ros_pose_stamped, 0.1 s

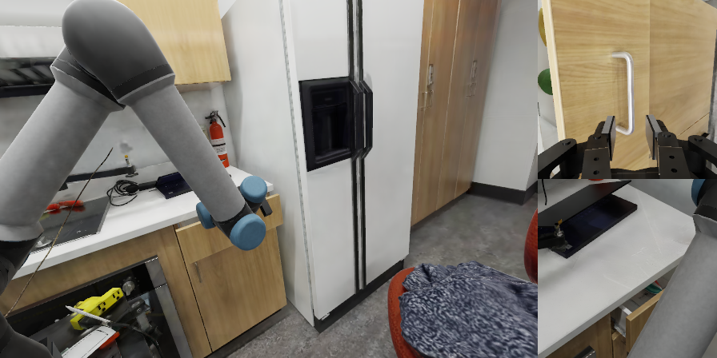R 586 205 -60, 17 69 -71, -16 -69 -71, 28. Camera 190 -450 355, 63 71 -32, 71 -69 -13
pose: {position: {x: 0.5856, y: 0.2053, z: -0.0597}, orientation: {x: -0.918, y: 0.108, z: -0.047, w: 0.379}}
gripper: {position: 0.0278}

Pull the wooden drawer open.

pose: {position: {x: 0.5983, y: 0.2223, z: -0.0848}, orientation: {x: -0.918, y: 0.108, z: -0.047, w: 0.379}}
gripper: {position: 0.0281}
